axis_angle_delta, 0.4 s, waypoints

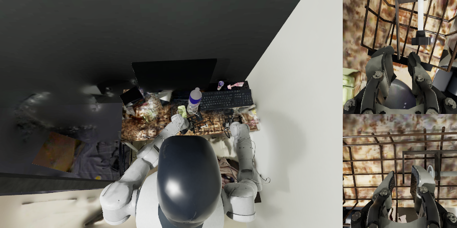R 510 -404 25, 52 5 -85, 8 -100 -1, 26. L 489 -148 28, 19 -54 -82, -94 -33 0, 20. Camera 63 23 1266, 39 0 -92, -1 -100 -1

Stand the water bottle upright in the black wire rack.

right position: -2.3 0.8 4.7; rotation: 0.16 -0.84 0.52 2.4; gripper: 2.8
left position: -0.6 1.5 2.3; gripper: 2.1
